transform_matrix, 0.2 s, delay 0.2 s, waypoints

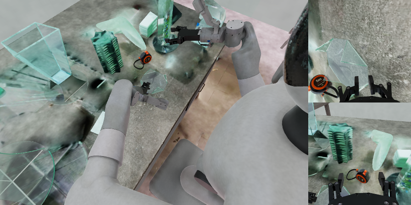R 458 -323 245, 93 25 -29, 26 -96 2, 71. L 452 -127 28, 14 -62 -77, -16 75 -64, 20. Camera 148 207 711, 30 -39 -87, -79 -61 0
right matrix: 0.271 0.263 0.926 0.458 0.092 -0.965 0.247 -0.323 0.958 0.018 -0.286 0.245; gripper: 0.071
left matrix: -0.977 -0.162 0.142 0.452 -0.215 0.752 -0.623 -0.127 -0.005 -0.639 -0.769 0.028; gripper: 0.020

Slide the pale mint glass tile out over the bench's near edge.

left matrix: -0.976 -0.165 0.143 0.449 -0.218 0.751 -0.623 -0.117 -0.005 -0.639 -0.769 0.034; gripper: 0.033
